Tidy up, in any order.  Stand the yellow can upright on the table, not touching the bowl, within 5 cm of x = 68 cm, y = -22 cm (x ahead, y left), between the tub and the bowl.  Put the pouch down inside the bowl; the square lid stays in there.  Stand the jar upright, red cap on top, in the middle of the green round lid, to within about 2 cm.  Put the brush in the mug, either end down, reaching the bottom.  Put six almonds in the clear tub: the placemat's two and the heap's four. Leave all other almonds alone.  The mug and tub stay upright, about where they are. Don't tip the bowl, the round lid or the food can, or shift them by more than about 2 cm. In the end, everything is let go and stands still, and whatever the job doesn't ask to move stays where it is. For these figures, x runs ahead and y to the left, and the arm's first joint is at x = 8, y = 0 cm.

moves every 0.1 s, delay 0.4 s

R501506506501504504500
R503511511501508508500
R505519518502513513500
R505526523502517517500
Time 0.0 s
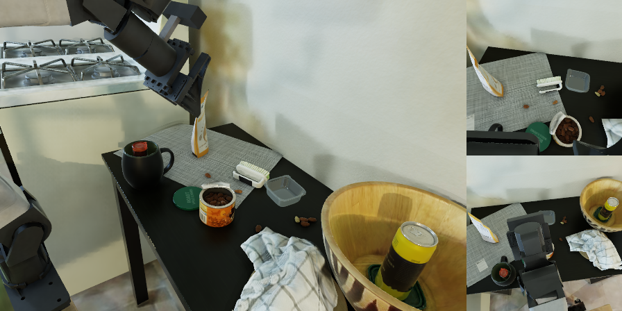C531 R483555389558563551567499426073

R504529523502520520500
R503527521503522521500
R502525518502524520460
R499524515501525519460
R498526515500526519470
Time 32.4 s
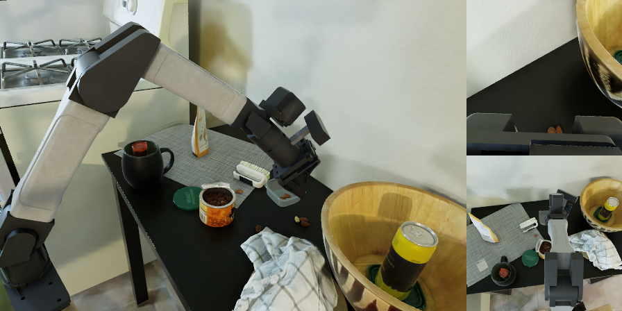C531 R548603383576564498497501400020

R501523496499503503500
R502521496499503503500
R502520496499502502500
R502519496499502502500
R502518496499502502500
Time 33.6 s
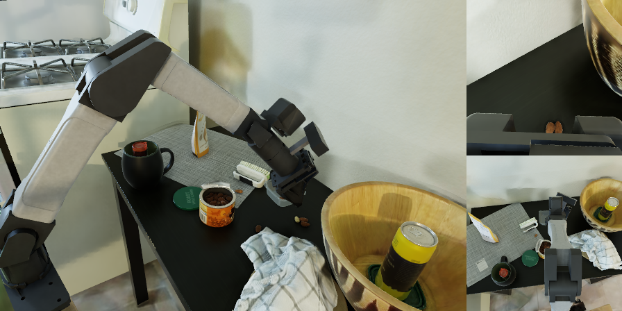C531 R547609382574567497496500400020

R503494502
R503494502
R503495502
R502495502
R502495502
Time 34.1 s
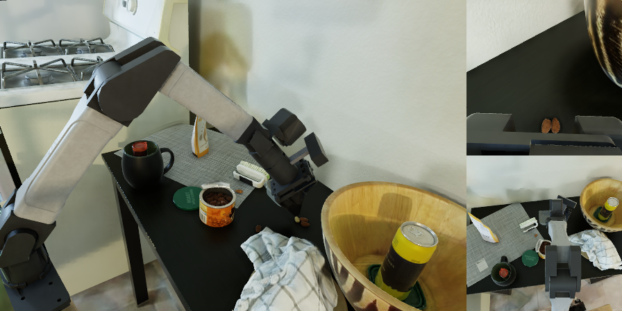C531 R547614381572569495495498400020

R502496502
R501496501
R500498501
R500499500
hold
R510501499501504499500
R520503498501508499500
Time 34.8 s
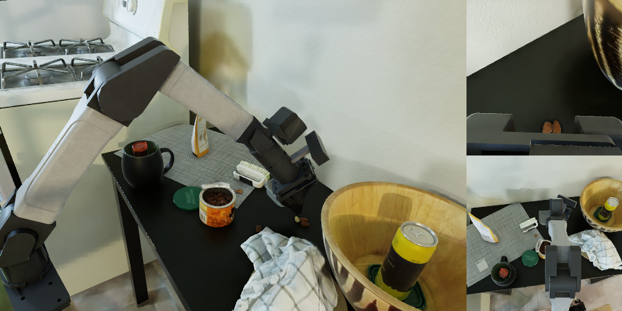C531 R548613381573568495494499400020

R529506496501511499500
R527516491500513501500
R513528486498511505500
R503533485497509508500
R493533488496506509500
R491530491496503508500
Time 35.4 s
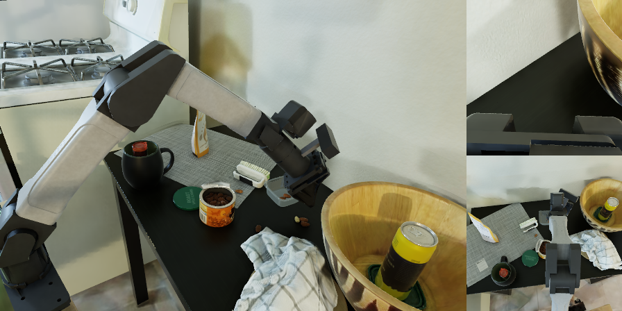C531 R558609383578563492487504401020

R489526493496502507500
R490525494497501507500
R491523495497501506500
R491521495497500506500
R489518496497500506500
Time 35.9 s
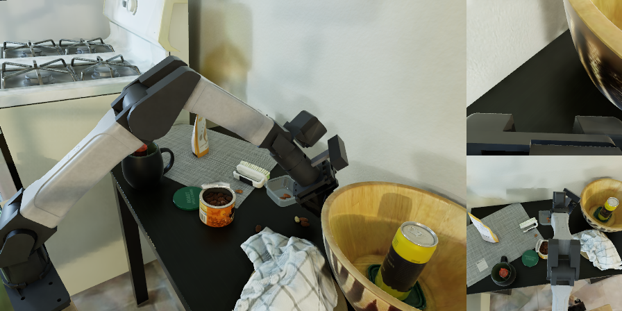C531 R560615381575565486479503402020

R486517496497500505500
R483517496497500505500
R480517496497500506500
R484513496498500504500
R487505498
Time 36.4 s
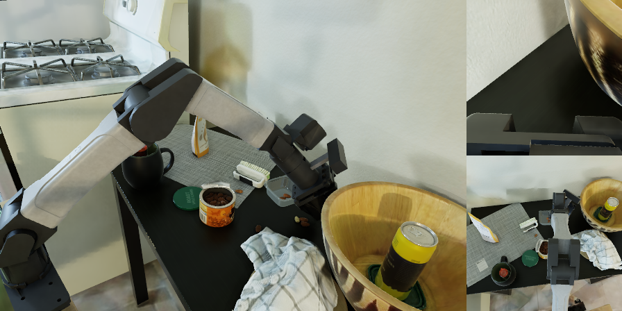C531 R560616380574566485479502402020

R485505499
R485505499499500503500
R482505499498500504500
R480505500498499504500
R480505499498499505500
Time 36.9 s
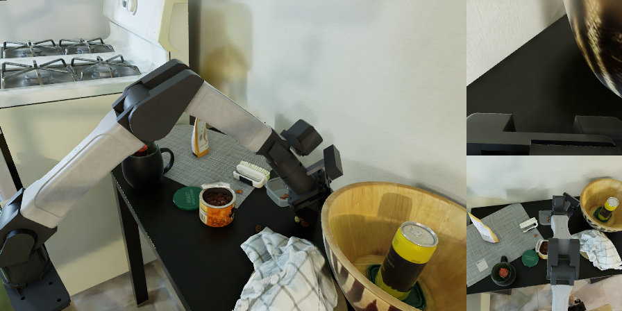C531 R558620379573566484478501403020

R483505500498499505500
R485505500498499505500
R486505500498499505500
R485505500498499505500
R485505500498499505500
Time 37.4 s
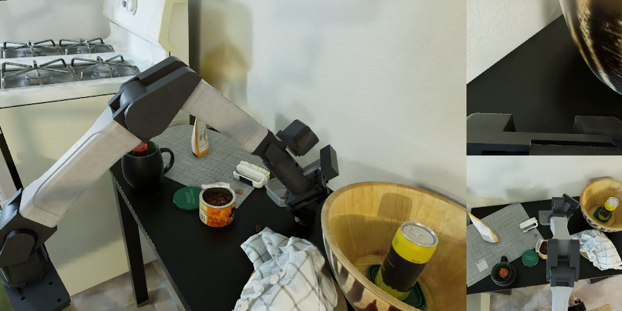C531 R556620379573566483477501403020

R486505500498499505500
R489505500499499504500
R493504499499499503500
R495504499
R497504499
R498504500
R498504500
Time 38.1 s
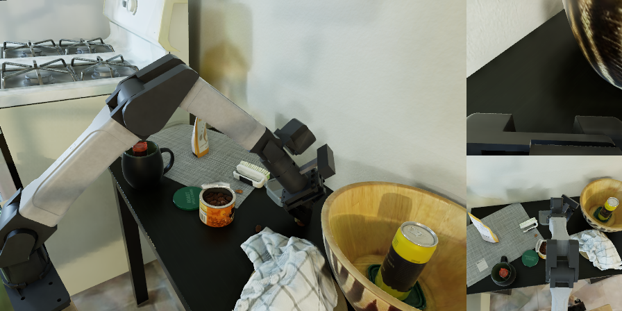C531 R553620379571568482477499403020

R499504500
R499504500
R499503500
R499503499
R499503499
R499503499
R499503499
R499503499
R499503499500500501480
R499503499500500501480
R499503499500500500490
R500503498500500500490
R500503498500500500490
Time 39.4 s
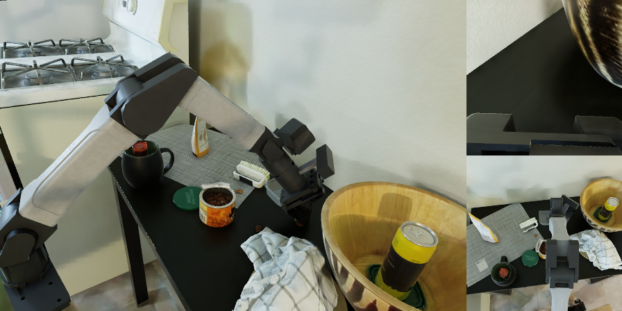C531 R553620379571568483478499403011

R500503498
R499502499
R499502500
R499502500
R500502499
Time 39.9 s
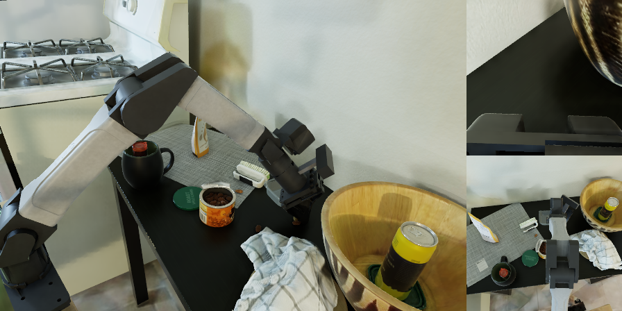C531 R553620379571568483478499402011

R500502499
R499502500
R499502500
R499502500
R500502499
R500502500
R500502500
R499502500
R502491501501500499490
R504480502502500496490
R507461503503500493490
R509443505505500490490
R512426506507500487490
R517427508507501485490
R523415510509501481490
R522429509508501483490
R517441513505494487490
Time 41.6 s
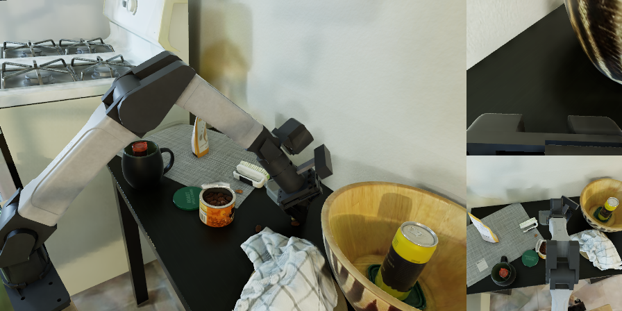C531 R550618379570570484479498402011

R512451518503487491490
R509455522501480493490
R509454524501476494490
R509451525501474494490
R510449525501472493490
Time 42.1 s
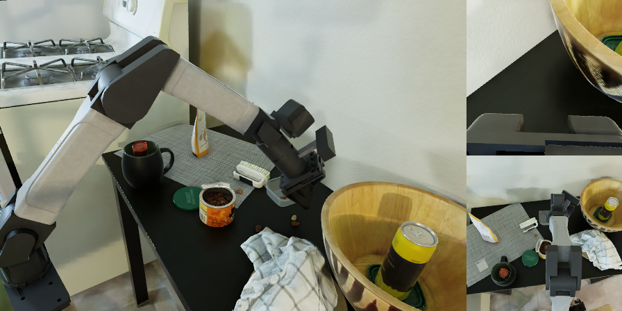C531 R551609380573567489483502401011

R513447526502471491490
R514446525503471490490
R513447526503471489490
R513447525503471489490
R513448524504471487490
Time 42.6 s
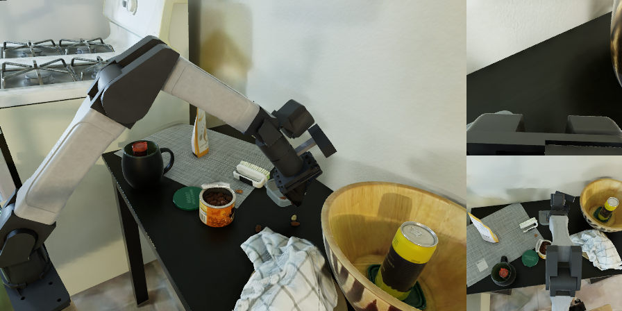C531 R548610386566575509515498401011

R513449524504471486490
R513452523505471486490
R513452523505471485490
R514451524506471484490
R514452524507471483490
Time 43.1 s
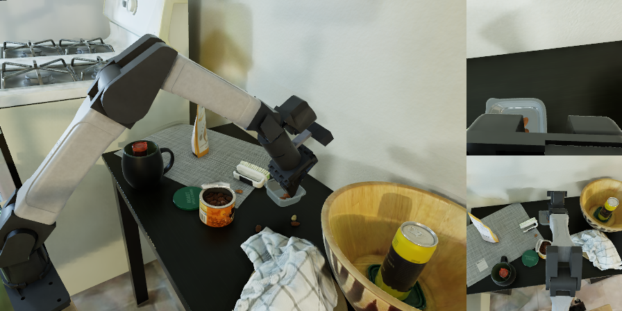C531 R545609393556577531550499413011

R514454523508471482490
R513456522509471482490
R513463520508474484490
R513470519507477485490
R514481516505484489490
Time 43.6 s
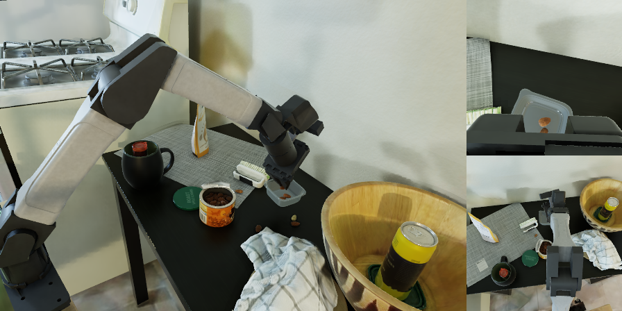C531 R542608399543574551577500436011

R515492513504491491490
R515499509502496494490
R516494507502498493490
R517490506503500493490
R518485507503500492490
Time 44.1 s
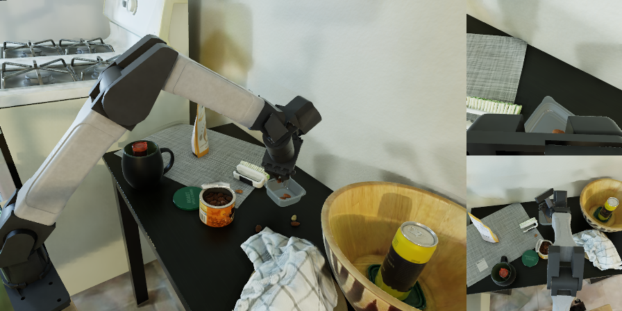C531 R541608404530570565591499458011

R519485507503500492490
R519488506503500493490
R519487506503501492490
R519485507503501492490
R520483507503501491490
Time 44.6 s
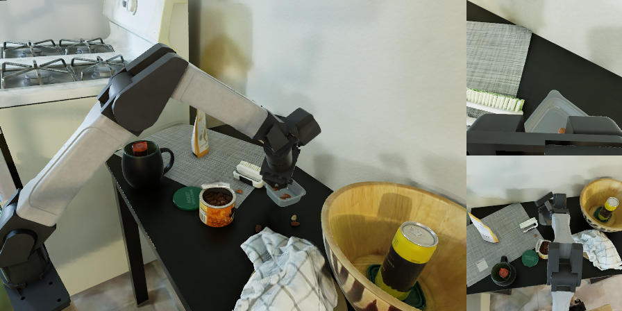C531 R539613404527572564592502460011

R520485506503501492490
R520485506503501492490
R520485507503501492490
R521485506503501492490
R521484506503501491514
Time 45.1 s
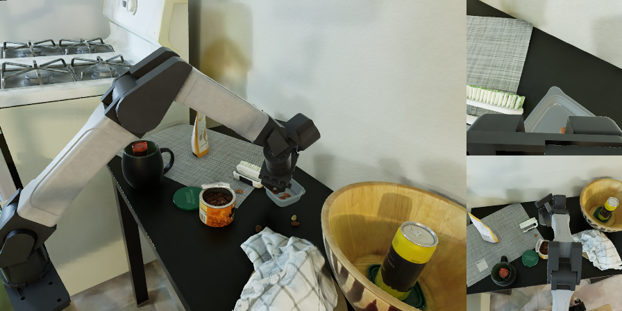C531 R539616404525573564592503460011

R521484506503501491511
R521484505502502491510
R520484505502502491500
R518485504502502492500
R513488503502501494500
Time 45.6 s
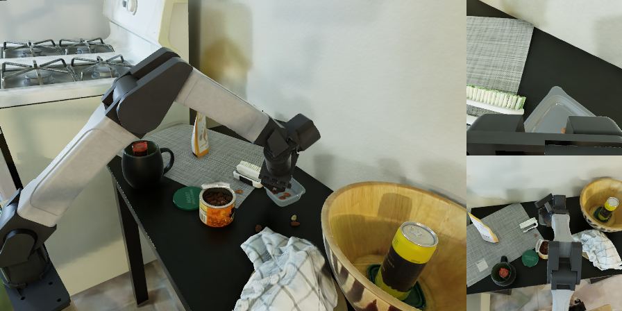C531 R539616404524573564592504461025

R507492501501501497500
R504495500
R501497499
R500498499
hold
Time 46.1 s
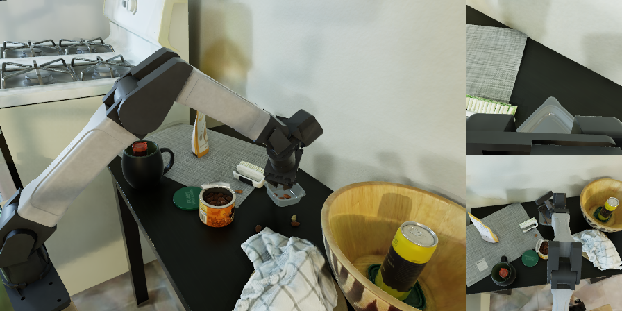C531 R543613405530570565592498460019

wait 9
R501483501501500497500
R503467502503500494500
R507453491501499492508
R510441480499499491508
R511450466495498493505
R511466457492498496500
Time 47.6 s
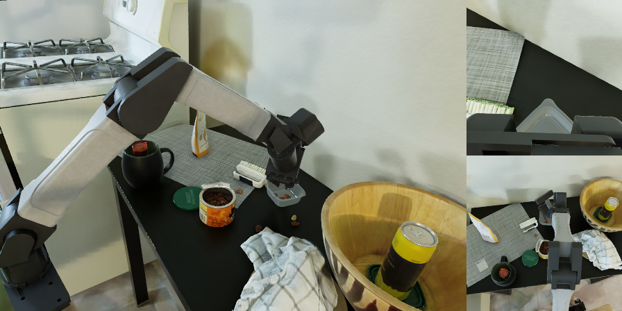C531 R544612405531569565591498460019

R506485453489497500500
R499500451486497504500
R496506453484496505500
R495510459485496505500
R493526470487496508500
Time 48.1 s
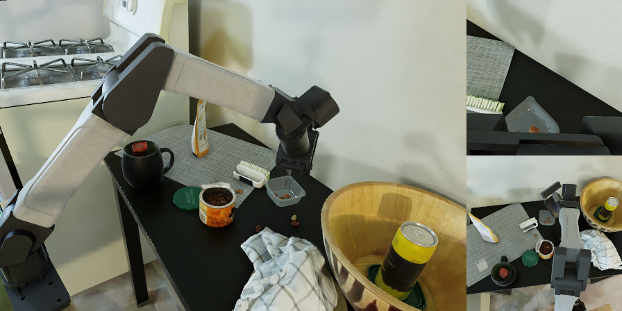C531 R550597393536569562591489459028

R490539480490496510500
R488546487493497511500
R488543493495497510500
R491534495496498508500
R493528497497499506500
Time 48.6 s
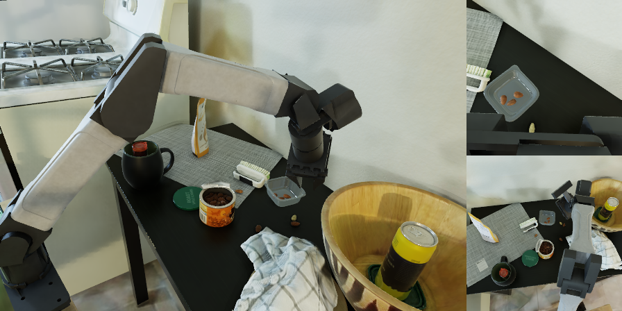C531 R551596380533578553592487463028

R494525497498499505500
R495522498498499504500
R496521498498499504500
R495523498498499505500
R496522498498499504500
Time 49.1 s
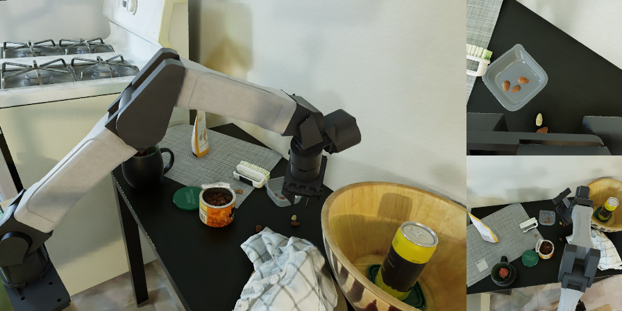C531 R549606378525583550593494464028

R496519498498499504500
R498515499498499502500
R499512499
R499511499
R499511499
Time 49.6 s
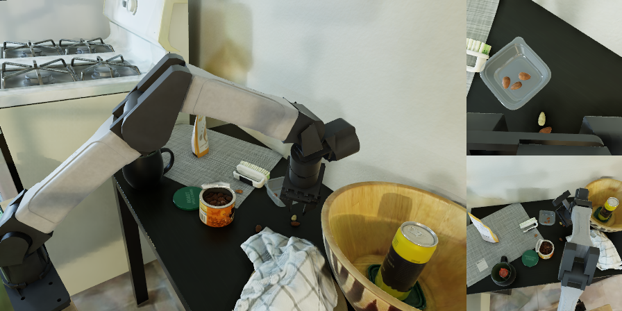C531 R548610378522584550593496464028

R499511499
R499511499
R499510500
R499507500
R500504500
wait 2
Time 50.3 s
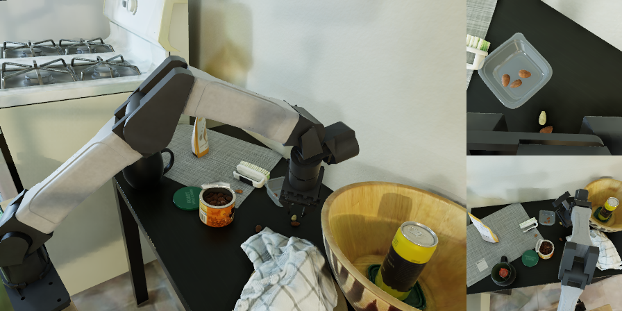C531 R547612378521585549594497465028

hold
R504503510503500498500
R507505516506500497500
R508507520507500496500
R504511519507500498500
R501513518506500500500
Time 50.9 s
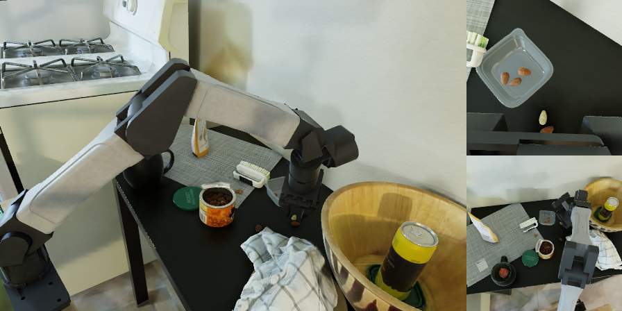C531 R548613378521585549594496465028

R499511516505499501500
R498510513504500502500
R496509510503500503500
R495507508503500503500
R494507508503500503500
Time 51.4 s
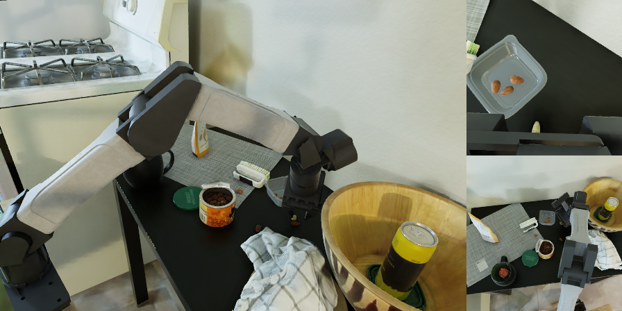C531 R551617381525582552593494465028

R494508508502500503500
R494507507502500503500
R494506507502499503500
R494504507502499503500
R495504507502499503500
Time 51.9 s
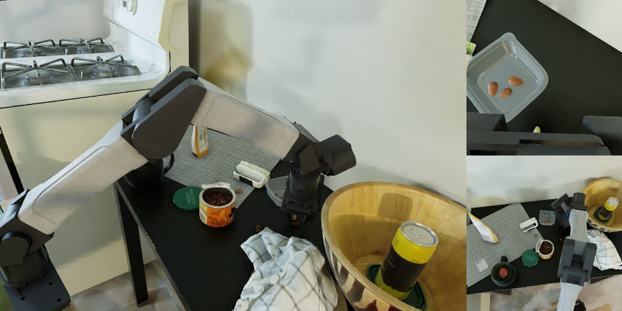C531 R551619381524582552593495464028

R495504507502499503500
R494504507502499503500
R495503507502499502500
R495503507502500502500
R495503507502500502500
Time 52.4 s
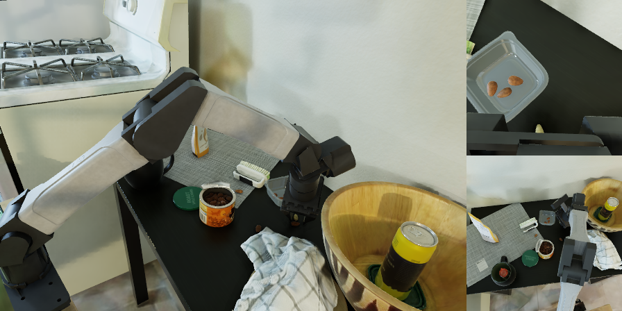C531 R550620381524582552593495464028

R495503506502500502500
R496503505
R497503504
R497503503
R497503502
R497503502
R497503502
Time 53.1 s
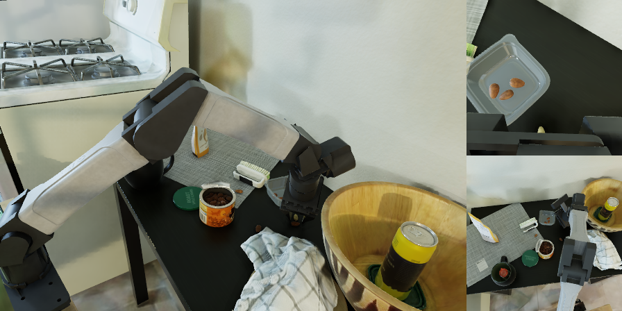C531 R550620382523581554593497464028

R497503502
R498503502
R497503502
R497503502
R497503502
R497503502
R497503502500499501472
R498503502500499501472
R500503500499499499485
R500503495498500500493
R501503492498501500493
R501503492498501500493
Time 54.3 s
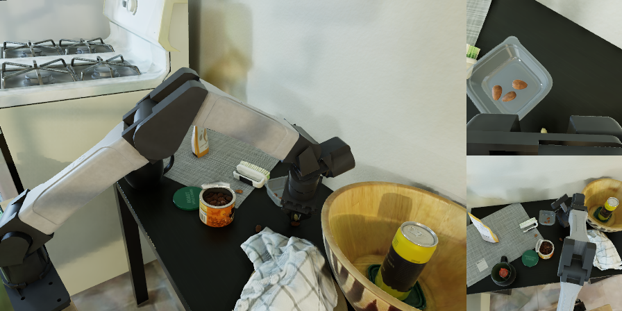C531 R549620384522580555594499465008

R501503492
R501503492
R501503492
R501503492
R501503492
R501503492
R501503492
R501503492
R501503492
R501503492
R501503492
R501503492
R501503492
R503491493499501498493
R506481494499501496493
R509462495500501492493
R512444496502501488493
R514428496503501485493
R517429494503501485493
R522419492503502482493
R516434504504502486493
R509447517504502489493
